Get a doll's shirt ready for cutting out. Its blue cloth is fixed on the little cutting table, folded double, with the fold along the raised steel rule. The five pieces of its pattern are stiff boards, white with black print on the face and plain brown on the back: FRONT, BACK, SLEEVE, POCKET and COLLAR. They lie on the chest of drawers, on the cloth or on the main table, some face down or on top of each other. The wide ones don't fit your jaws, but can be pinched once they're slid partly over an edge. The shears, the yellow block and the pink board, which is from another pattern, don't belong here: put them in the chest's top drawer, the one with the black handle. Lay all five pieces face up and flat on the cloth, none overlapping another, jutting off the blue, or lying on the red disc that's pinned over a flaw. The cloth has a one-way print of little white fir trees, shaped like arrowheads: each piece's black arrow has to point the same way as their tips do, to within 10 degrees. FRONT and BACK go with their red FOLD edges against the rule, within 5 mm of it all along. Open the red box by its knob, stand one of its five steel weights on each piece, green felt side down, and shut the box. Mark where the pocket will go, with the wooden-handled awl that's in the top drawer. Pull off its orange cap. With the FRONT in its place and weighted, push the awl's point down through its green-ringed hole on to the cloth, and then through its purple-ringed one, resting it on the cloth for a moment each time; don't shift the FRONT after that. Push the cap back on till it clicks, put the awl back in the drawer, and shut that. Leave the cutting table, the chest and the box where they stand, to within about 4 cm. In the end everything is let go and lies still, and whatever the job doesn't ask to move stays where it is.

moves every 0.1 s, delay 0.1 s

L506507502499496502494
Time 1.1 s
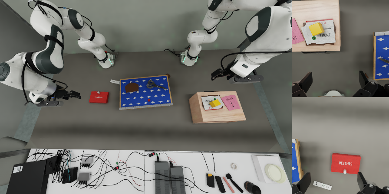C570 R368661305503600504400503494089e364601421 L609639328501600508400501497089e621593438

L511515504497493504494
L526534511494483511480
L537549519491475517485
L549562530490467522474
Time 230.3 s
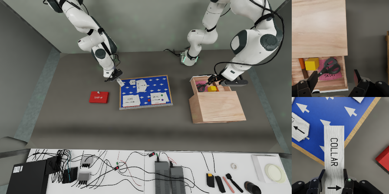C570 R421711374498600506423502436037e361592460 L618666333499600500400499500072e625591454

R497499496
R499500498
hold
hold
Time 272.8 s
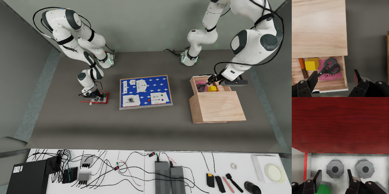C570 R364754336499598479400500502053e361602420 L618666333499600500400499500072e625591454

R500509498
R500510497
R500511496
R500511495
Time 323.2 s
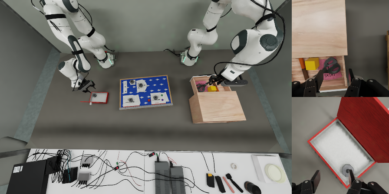C570 R348734351514598485433499426058e355593449 L618666333500600500400500500053e627591453

R486550482501497499500
R499546485
R506534487
R509523489
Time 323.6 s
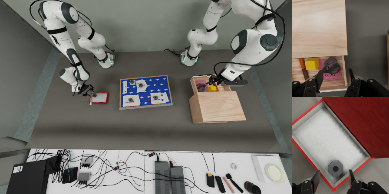C570 R341749348514598488433500425058e357597431 L618666333500600500400500500053e627591453

R509511491498498498500
R507502493498498498500
R506497494497499497500
R505496495497499497500
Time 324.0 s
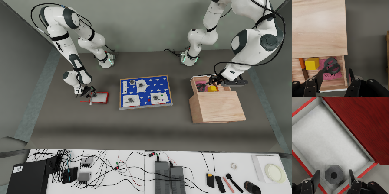C570 R342754347513598488434500425058e358600424 L618666333500600500400500500053e627591453

R505496496498499497500
R506496496498498497500
R505496497498499498500
R504497498
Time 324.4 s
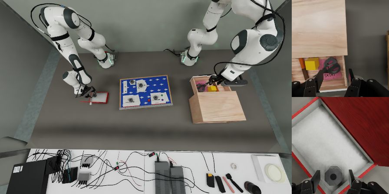C570 R342754346514598487434500425058e358600424 L618666333500600500400500500053e627591453

R502497500
R501498501
R501498501
R501498501
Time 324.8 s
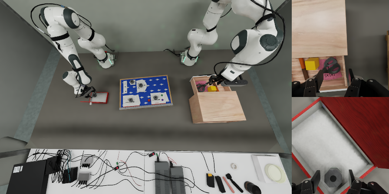C570 R343753345515598486435499424058e358600424 L618666333500600500400500500053e627591453

R502498501
R502498501
R501498501
R501498501
R501499502
R501499502
R501500502
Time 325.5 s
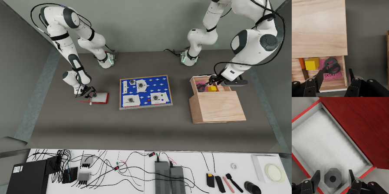C570 R343753345515598486435499424058e358600424 L618666333500600500400500500053e627591453

R500500502
R500500502
R500500502
hold
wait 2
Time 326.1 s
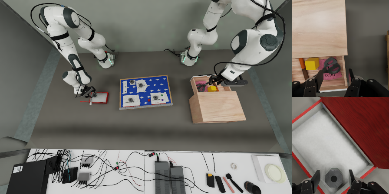C570 R343753345516598486435500424058e358600424 L618666333500600500400500500053e627591453

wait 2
R502501500
R504501499501502500500
R504503499
R505504499
R504504498
R504504498
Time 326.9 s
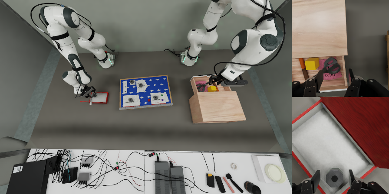C570 R343753346516598486434500425058e358600424 L618666333500600500400500500053e627591453

R504504498
R504504498
R504504498
R503504498
R501504498
R500504499
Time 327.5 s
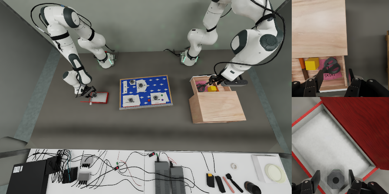C570 R345753345516598486434500425058e358600424 L618666333500600500400500500053e627591453

R499504499
R499504499
R499503498
R498502497
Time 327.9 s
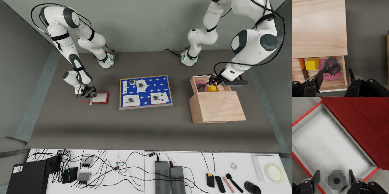C570 R345754346516598487433501425058e358600424 L618666333500600500400500500053e627591453

R498500496
R498499496
R498499497
R498500498
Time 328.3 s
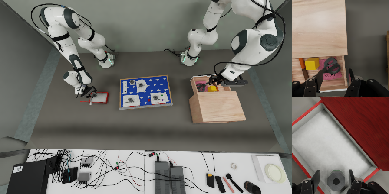C570 R345754345516598487433501425058e359600423 L618666333500600500400500500053e627591453

R499500500
hold
R500502500
R500505500
R501507499
R501509499
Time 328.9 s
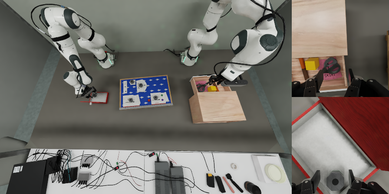C570 R345754345515598487433500426058e359601423 L618666333500600500400500500053e627591453

R501510499
R500510500
R497509502499497500500
R495508504499497500500
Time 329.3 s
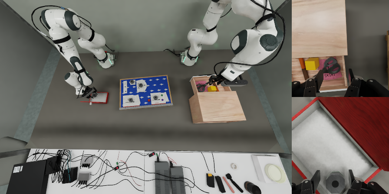C570 R345757345515598487431501427058e359602420 L618666333500600500400500500053e627591453

R493506506499497500500
R492505506499497500500
R494503505499497499500
R496501504499497499500
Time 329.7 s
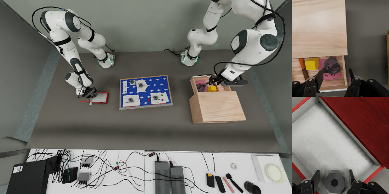C570 R343759346514598487432500427058e359603419 L618666333500600500400500500053e627591453

R498500503499497499500
R499499502
R499499502
R499499502
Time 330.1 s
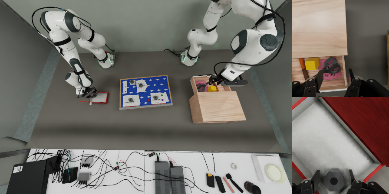C570 R343759346515598486432500427058e359603418 L618666333500600500400500500053e627591453

R499499502
R499499503
R500499503
R500499503
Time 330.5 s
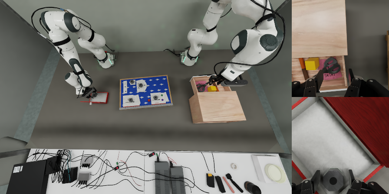C570 R342760346515598486433500425058e358603418 L618666333500600500400500500053e627591453

R501499502
R501499502
R501499502
R501499502
R501499502
R501499502
R501499502
R501499502
R501499502
R501499502
R501499502
R501499502
R501499502
R501499502
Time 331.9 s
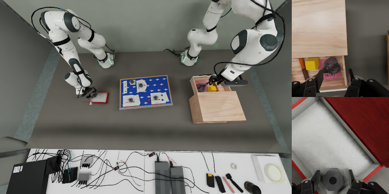C570 R342759347515598486434500425058e358603419 L618666333500600500400500500053e627591453

hold
hold
hold
R501500499500500500460
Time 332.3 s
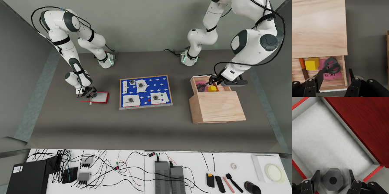C570 R342759347516598486434500425058e358603419 L618666333500600500400500500053e627591453

R501500499500500500460
R500500499500500500460
R500499497500500500461
R499499496500500500461
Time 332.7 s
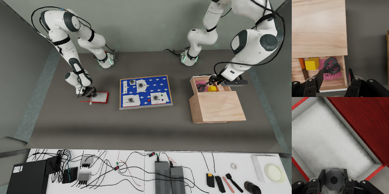C570 R342760348516598487434500425039e358603419 L618666333500600500400500500053e627591453

R499499496500500500461
R499499496
R499499496
R499492496
R499485497
R498472498
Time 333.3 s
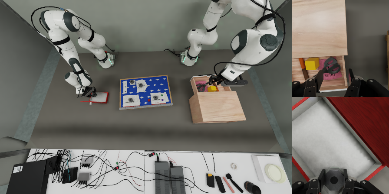C570 R342759348516598487434501425039e358602420 L618666333500600500400500500053e627591453

R498460500
R514447504499499500490
R531439509499497500490
R555437513499493500490
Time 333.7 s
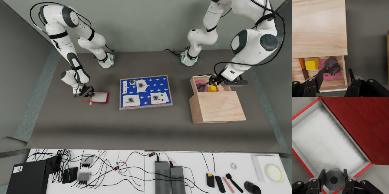C570 R342750347516598488435501424039e357599428 L618666333500600500400500500053e627591453

R571439514498491500490
R581446515498490500490
R585453515498490501490
R585461514498490501490
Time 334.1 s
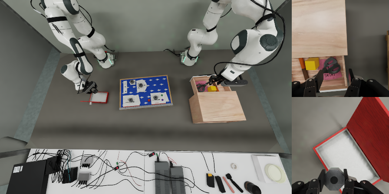C570 R362732350518598490443502418039e357593447 L618666333500600500400500500053e627591453

R585466512499490501490
R585471511499490501490
R585474509499491502490
R587477507499490502490
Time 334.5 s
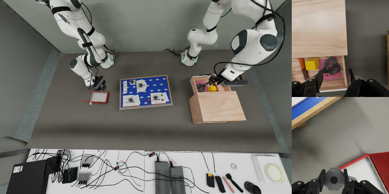C570 R389723355519598492453502412039e358593457 L618666333500600500400500500053e627591453

R588478505499490501490
R590481504499489501490
R591485503499489501490
R586495500500489501490
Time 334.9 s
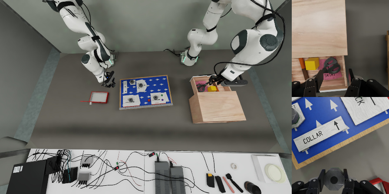C570 R415716359520598493464500407039e361593459 L618666333500600500400500500053e627591453

R580504498500490501490
R556517494501493501490
R534527490501497501490
R518528487
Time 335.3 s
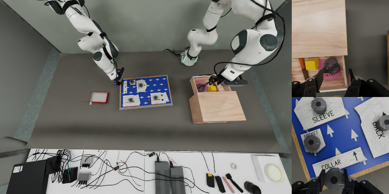C570 R435715363520598495475500403039e365593454 L618666333500600500400500500053e627591453

R510525486
R509519488
R509515489
R509510489
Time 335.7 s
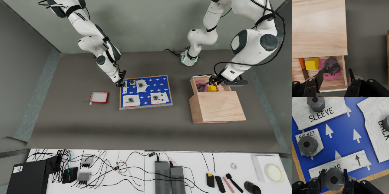C570 R436721362519598497475502403039e368593449 L618666333500600500400500500053e627591453

R509507490
R509505490
R509504490
R509504490
R509504490
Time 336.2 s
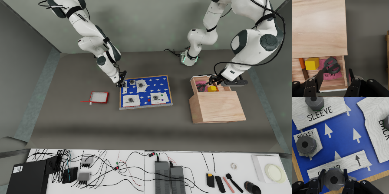C570 R436722361519598496474501403039e369594447 L618666333500600500400500500053e627591453

R508504492
R507504495
R505503497
R502501499
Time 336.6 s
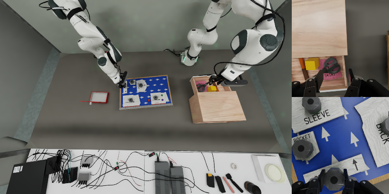C570 R438723359520598495475500403039e370594446 L618666333500600500400500500053e627591453

hold
R499498501
R498498501
R498498501
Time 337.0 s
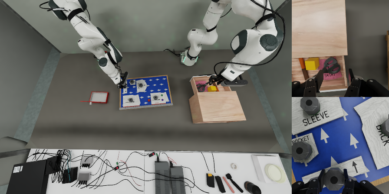C570 R439724359520598495474500403039e370594444 L618666333500600500400500500053e627591453

R498498501
R498498501
R498498501
R498498501
R498498501
R498498501
R498498501
R498498502
R498499502
R498500502
R498501502
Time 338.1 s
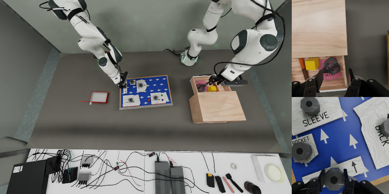C570 R439723359520598495474500403039e370594445 L618666333500600500400500500053e627591453

R498501502
R498501502
hold
hold
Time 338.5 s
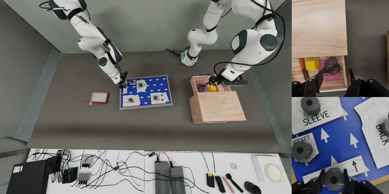C570 R438723359520598495474500403039e370594445 L618666333500600500400500500053e627591453

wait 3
R500503500
R500505500
R500507500
R501508499
R502509498
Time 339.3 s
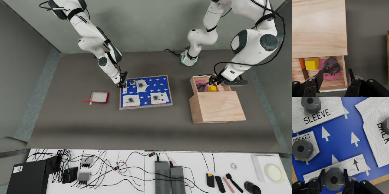C570 R438724360519598495474500403039e370594445 L618666333500600500400500500053e627591453

R502509497
R503508496
R504507495
R504506495
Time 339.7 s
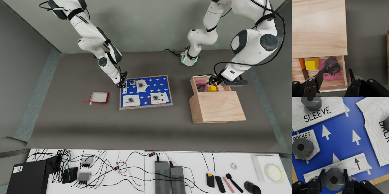C570 R437725361519598495474500403039e370594445 L618666333500600500400500500053e627591453

R504506495
R504506496
R504506497
R503505498
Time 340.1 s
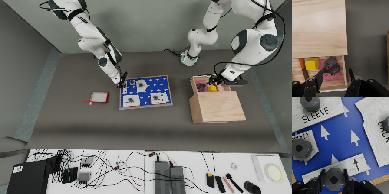C570 R438725360519598494474500403039e370594445 L618666333500600500400500500053e627591453

R503502498
R503499498
R503497498
R502497499
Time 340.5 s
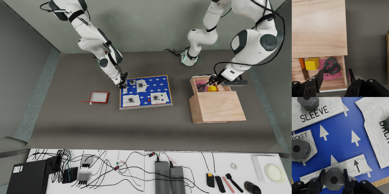C570 R438727359519598495474500403039e371595443 L618666333500600500400500500053e627591453

hold
hold
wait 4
R499501501
R500502501
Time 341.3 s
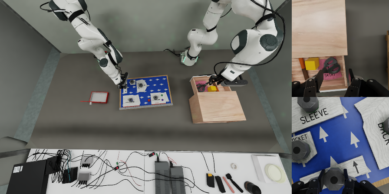C570 R438726359520598494474500403039e371595443 L618666333500600500400500500053e627591453

R500502500500499500514
R500502500500499500514
R500501500500499499514
R500501500500500499507
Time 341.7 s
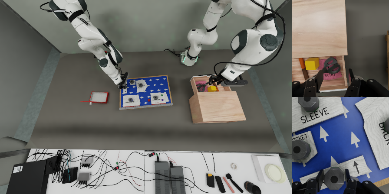C570 R438726359520598495475500403049e371595443 L618666333500600500400500500053e627591453

R500494500
R499486500
R485468493505506501500
R471453486509512502500
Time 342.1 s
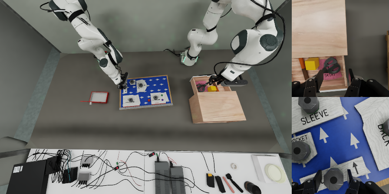C570 R439725359520598495475500403052e371595443 L618666333500600500400500500053e627591453

R446456472516523504504
R429466462520531506500
R417482455523535509506
R415494451524537512500
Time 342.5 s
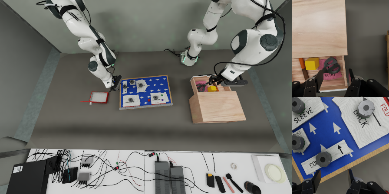C570 R425713352518598508456515411057e367594443 L618666333500600500400500500053e627591453

R416502448525537515500
R419507445526536517500
R419508444526536520500
R418507442525535522500
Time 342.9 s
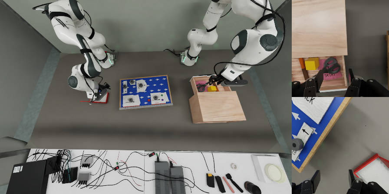C570 R399710339515595527426529439058e366599429 L618666333500600500400500500053e627591453

R417506441524534525500
R416504441524533527500
R429505449520528525500
R441506456517522523500
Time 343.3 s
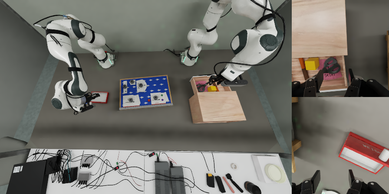C570 R375710325510588546406524474058e365611407 L618666333500600500400500500053e627591453

R451508462514518521500
R456506466512516520500
R461517469509513519500
R464530472508511517500
